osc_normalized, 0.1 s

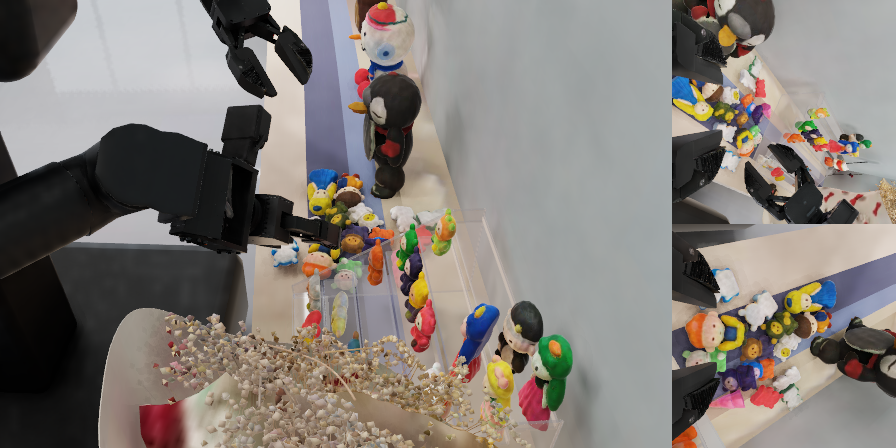R 279 28 64, 41 54 -73, 91 -31 28, 56. L 236 242 188, 57 -65 -51, -76 -65 -2, 48. Camera 336 -638 681, -2 75 -66, 100 3 0

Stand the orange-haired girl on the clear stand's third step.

[0.012, 0.018, -0.010, -0.055, 0.084, -0.028, -0.33, -0.013, 0.026, 0.001, 0.008, 0.015, -0.016, -0.19]
